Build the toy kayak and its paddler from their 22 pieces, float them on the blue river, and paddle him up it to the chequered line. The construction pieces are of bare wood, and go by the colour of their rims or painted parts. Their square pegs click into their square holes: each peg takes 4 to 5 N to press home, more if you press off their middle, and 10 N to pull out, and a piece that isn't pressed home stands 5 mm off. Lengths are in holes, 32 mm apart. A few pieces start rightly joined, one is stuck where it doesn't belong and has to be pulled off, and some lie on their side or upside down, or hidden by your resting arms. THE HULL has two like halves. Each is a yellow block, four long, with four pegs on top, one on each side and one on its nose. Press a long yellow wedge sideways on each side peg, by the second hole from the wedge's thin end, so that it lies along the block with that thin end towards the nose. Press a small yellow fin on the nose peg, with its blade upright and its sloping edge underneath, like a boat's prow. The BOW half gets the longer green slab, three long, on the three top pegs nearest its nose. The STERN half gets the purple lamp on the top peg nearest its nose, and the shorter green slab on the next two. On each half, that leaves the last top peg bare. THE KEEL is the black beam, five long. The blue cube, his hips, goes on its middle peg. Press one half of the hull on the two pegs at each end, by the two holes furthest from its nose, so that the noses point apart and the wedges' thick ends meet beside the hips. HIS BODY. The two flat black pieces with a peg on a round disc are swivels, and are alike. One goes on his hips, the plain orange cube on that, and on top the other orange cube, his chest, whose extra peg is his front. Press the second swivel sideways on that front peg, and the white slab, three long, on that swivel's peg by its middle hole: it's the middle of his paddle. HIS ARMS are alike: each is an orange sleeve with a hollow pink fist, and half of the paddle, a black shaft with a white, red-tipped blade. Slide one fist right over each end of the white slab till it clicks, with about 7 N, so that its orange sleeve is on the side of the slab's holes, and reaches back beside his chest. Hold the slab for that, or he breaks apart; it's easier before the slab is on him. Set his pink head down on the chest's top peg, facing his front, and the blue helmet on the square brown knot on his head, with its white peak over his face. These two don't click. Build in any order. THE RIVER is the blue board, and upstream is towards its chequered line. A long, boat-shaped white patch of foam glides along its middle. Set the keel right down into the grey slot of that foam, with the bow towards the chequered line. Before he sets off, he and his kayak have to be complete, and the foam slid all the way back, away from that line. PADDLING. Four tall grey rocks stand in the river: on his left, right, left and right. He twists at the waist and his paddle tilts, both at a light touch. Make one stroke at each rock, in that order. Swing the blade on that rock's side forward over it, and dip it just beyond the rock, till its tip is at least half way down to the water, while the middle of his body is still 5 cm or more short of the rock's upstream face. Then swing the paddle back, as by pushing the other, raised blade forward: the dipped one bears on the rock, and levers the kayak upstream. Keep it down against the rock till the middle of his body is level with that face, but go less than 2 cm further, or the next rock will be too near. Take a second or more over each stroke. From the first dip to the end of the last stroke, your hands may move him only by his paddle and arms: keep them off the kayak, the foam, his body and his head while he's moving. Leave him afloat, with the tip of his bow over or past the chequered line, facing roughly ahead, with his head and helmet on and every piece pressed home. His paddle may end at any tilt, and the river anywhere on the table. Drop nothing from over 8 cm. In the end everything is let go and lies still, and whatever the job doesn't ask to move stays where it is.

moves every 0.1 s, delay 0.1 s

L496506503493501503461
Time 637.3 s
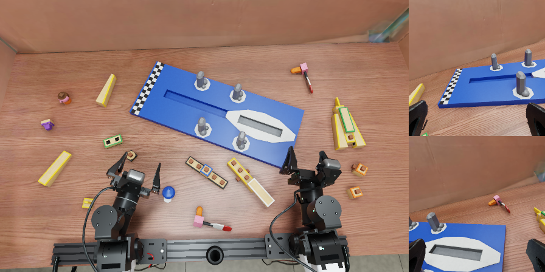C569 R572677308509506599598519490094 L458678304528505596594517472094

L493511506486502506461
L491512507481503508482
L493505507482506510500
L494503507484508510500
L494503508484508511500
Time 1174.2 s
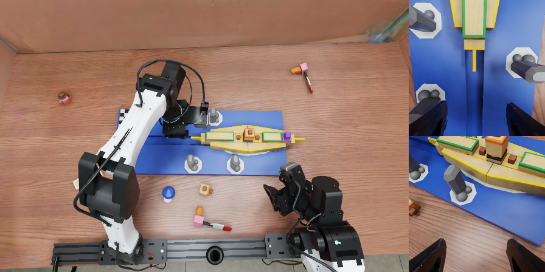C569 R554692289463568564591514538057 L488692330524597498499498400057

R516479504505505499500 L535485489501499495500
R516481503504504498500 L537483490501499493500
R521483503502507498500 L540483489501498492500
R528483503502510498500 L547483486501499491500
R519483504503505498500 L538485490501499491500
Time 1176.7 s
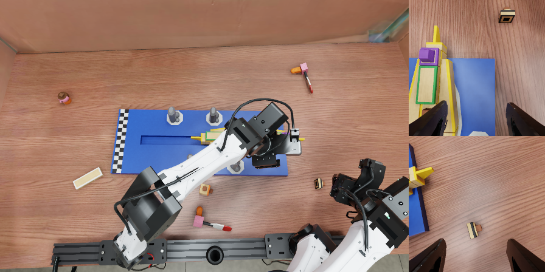C569 R603687289517581557593506464057 L557691307556583501499502400057

R528487499499512495500 L534516485496500497500
R528484500501512494500 L538516486497499496500
R532481501502512493500 L545518484497499495500
R525484500502510495500 L534518485496499497500
R525483500501510495500 L532521486497499498500
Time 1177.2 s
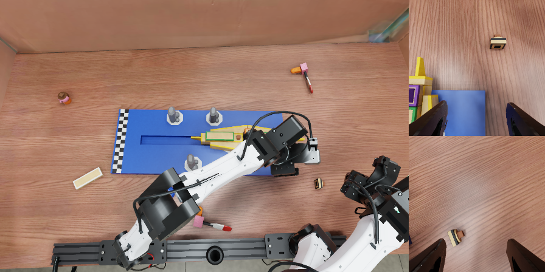C569 R610686289525581553589503454057 L570694302561579500498501400057

R527482501502510494500 L536521488498499497500
R531480501502511493500 L542525486498499496500
R525483499502510494500 L532524486497499498500
R518485499502507495500 L530527486497499498500
R513487500502505496500 L533526489499498497500
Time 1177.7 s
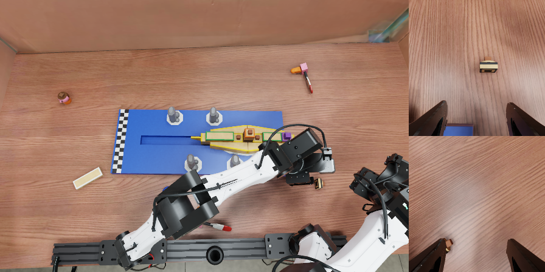C569 R616685289530582549584501446057 L583700298566575499499500400057

R511486500502504496500 L538530487499498497500
R511486501502503496500 L528528487
R505495501501502498500 L523514484499501499500
R505495501 L515504490
R505495500 L512500494
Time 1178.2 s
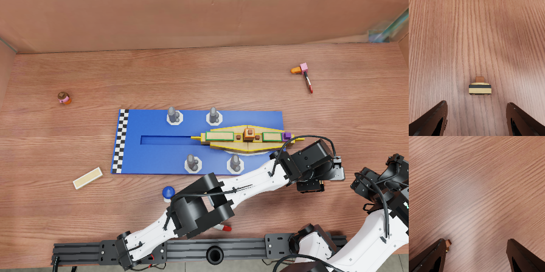C569 R617685289531582549584501445057 L591705294568573498498499400057

R505495500 L509505496
R505495500 L507506496
R505495500 L507506496
R505495500 L507507496
R505495500 L507507496
R505495500 L507507496
R504496500 L507507496
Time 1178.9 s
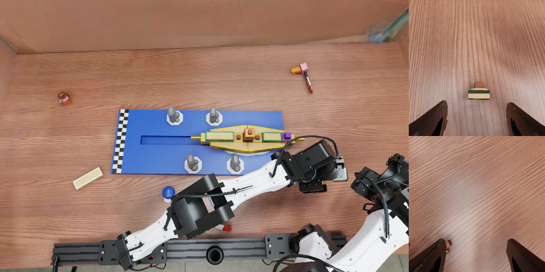C569 R617685289531581549583501445057 L592704293569572498498499400057

R503496500 L507507496
R502496500 L505508497
R502496501 L502509498
R502496501 L501506500
R502496500 L501503501
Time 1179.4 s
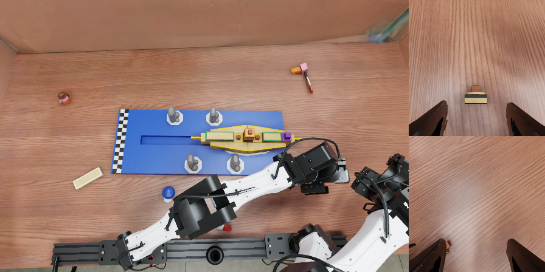C569 R617685289532581549583501445057 L593705292569572498498499400057

R502496500 L501502500
R502496500 L501503501
R502496501 L501503500
R502496501 L501503500
R502496500 L500502500
R502496500 L500503500
R502496500 L500503500
R502496501 L500503500
R502496501 L500503500
R502496500 L500503500
R502496500 L500503500
R511496488501507499500 L503511500
R520496476501514499500 L505519501499499500500
R517496479501512499500 L503518500
R515489483502510496500 L510512495500500499500
R516483484503509494500 L518503492501501497500
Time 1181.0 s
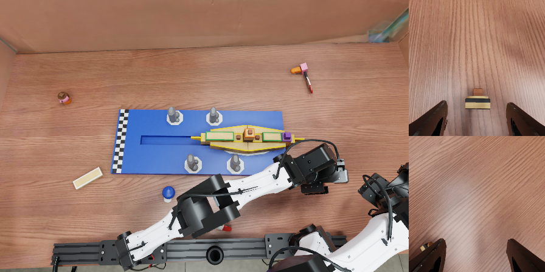C569 R622684282538581544575500434057 L595709293570571498498499400057

R519477481503511492500 L516501492501501497500
R521473481504512492500 L508501495
R516477488503508493500 L495510503499499502500
R510484494502504495500 L489516509499498504500
R505489498501501497500 L487519509498497505500
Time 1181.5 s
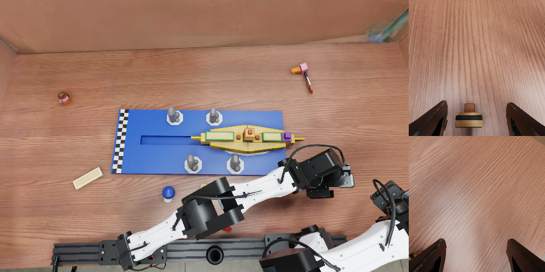C569 R628679276548577541566498425057 L599709290572570498497500400057

R503495500500500499500 L488519507498498505500
R501500501500500500500 L488519507498498505500
R500503501500499501500 L488517507498498504500
R499505500499499502500 L488516507499498504500
R498508501499499503500 L489516507499498504500
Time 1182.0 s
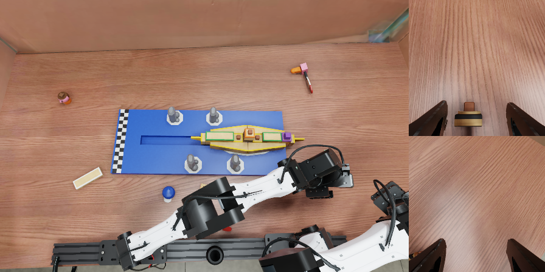C569 R628679276549577541566498425057 L598711290571571497497499400057

R498510501499499503500 L490513507499498503500
R497511501499499504500 L491512507499498503500
R496512501499499504500 L491512507499498503500
R495511501499499503500 L491512507499498503500
R496509501499499503500 L491512507499498503500
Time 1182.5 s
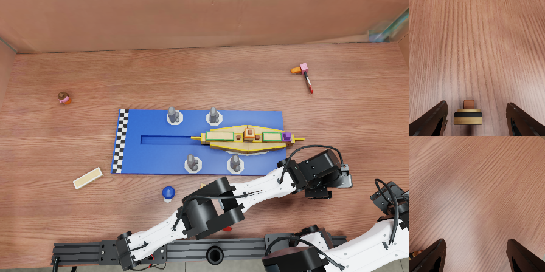C569 R628682276546580540566500425057 L598711290571571498497500400057

R496507501 L491512507499498503500
R497506501 L491511507499498503500
R497505501 L492510506499498503500
R497505501 L495506505
R497505501 L496505502
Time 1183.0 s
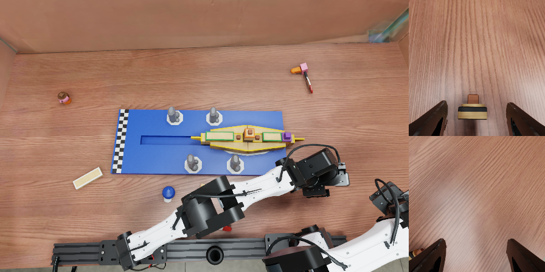C569 R628682276545580540566500425057 L597713292570572499499499400057

R497505501 L496505501
R497505501 L496505501
R497504500 L496505501
R498503500 L496505501
R499502500 L496505501
R499502500 L496505501
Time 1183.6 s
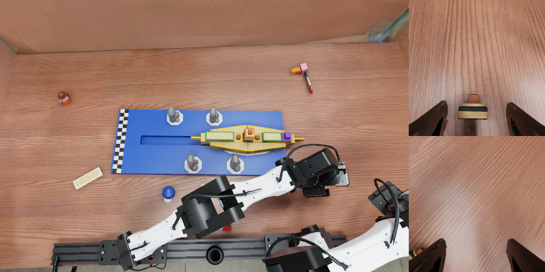C569 R627683276544580540566500425057 L597713292569572499499499400057

R499502500 L497504501
R499502500 L499502501
R499502500
R499502500
hold
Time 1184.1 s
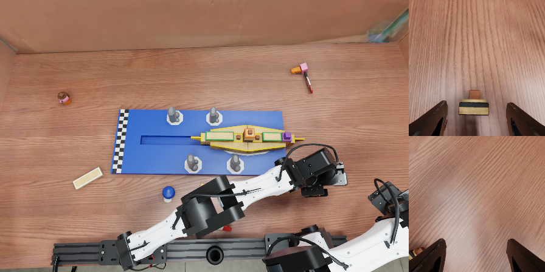C569 R627683276544581540566500425057 L596714292569573499499499400057

hold
hold
hold
hold
R512494501 L501498500
